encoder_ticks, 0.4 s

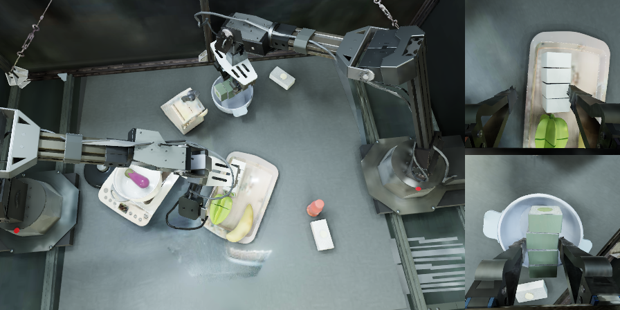R joints -36 32 -16 1 73 117, 285 -51 79, 0 1 -100, 88 47 1, 37. L joints 1 18 13 11 41 105, 39 -3 63, 13 -30 -95, -39 -89 23, 61. Camera -224 -15 849, 37 -2 -93, -10 -100 -1
1643,2407,1860,2057,2878,3379,37,2063,2257,2200,2174,2516,3240,61

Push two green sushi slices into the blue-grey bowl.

1644,2429,1892,2055,2829,3380,0,2074,2505,1752,2093,2967,3337,62
